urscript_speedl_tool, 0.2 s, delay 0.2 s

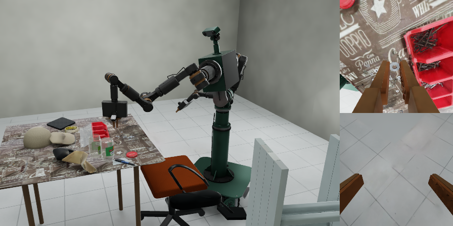R 87 1029 2893, -58 75 32, 51 3 86, 72. L -321 712 1733, -1 100 -3, -100 -1 6, 10. Base. Head 58 40. Camera 846, 0 34 94, 100 0 0

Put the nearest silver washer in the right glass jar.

speedl(in_tool([0.000, 0.000, 0.000, 0.00, 0.00, 0.00]), a=5) # right
rq_move(0) # right
speedl(in_tool([0.236, 0.104, -0.019, -0.05, 0.05, 0.83]), a=5) # left
rq_move(233) # left
set_base([0.000, 0.000, 0.00])
set_head([0.00, 0.00])
